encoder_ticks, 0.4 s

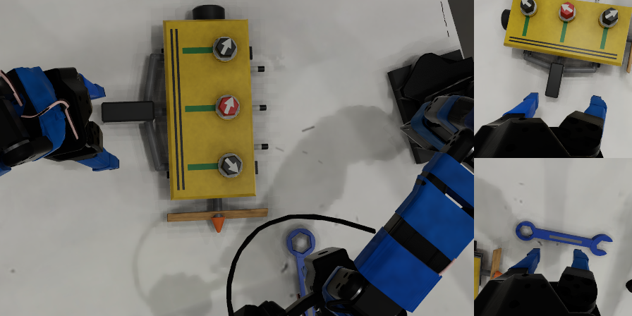R joints -34 9 0 77 61, -144 -133 65, -4 5 -100, -99 -10 4, 39. L joints -28 20 -25 73 -103, 67 29 97, 10 -36 -93, -99 0 -10, 53. Camera 1 -5 717, 0 -13 -99, -24 -96 12
1660,2152,2049,2922,2738,39,1725,2281,1758,2878,874,53

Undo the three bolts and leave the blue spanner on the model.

1639,2228,1998,2925,2774,38,1714,2369,1683,2898,797,52
